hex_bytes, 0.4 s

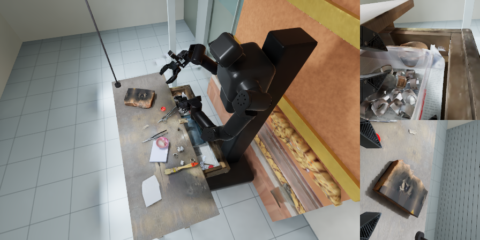R -135 913 1007, -72 57 -39, -47 0 88, 103. L -30 1132 999, -41 62 67, 23 78 -58, 38. Camera 1074, 0 82 58, 100 0 0

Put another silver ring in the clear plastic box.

8008008008008008000007E06733577FF7F97F7A05
